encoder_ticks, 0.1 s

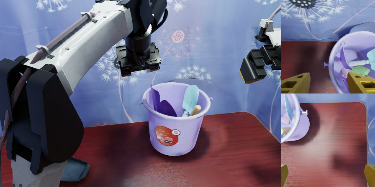R joints -13 76 97 -83 -6 -10, 274 -302 303, 48 2 -88, 0 -100 -2, 94. L joints -39 113 129 -72 -17 -35, 400 -1 288, 60 -11 -79, -2 -99 12, 44. Camera -163 88 563, 84 -14 -53, -17 -99 0
1905,2913,3154,1102,1974,1930,94,1602,3338,3521,1229,1856,1648,44

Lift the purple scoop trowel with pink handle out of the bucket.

1905,2913,3154,1102,1974,1930,94,1574,3388,3542,1278,1822,1599,42
